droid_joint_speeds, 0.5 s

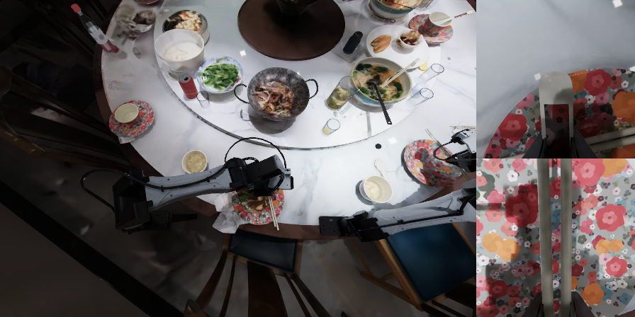R joints -61 122 105 -60 -9 -84, 253 -790 91, 24 -11 -96, 39 -90 20, 15. L joints -71 122 95 -33 10 16, 143 -109 79, -1 -53 -85, -100 -1 1, 14. Camera 42 1 718, 31 3 -95, 2 -100 -3

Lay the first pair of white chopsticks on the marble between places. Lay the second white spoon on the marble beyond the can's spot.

[0.07, -0.34, -0.43, 0.11, 0.08, 0.34, 0.90, 0.19, -0.35, -0.46, 0.13, 0.02, 0.03, 0.91]
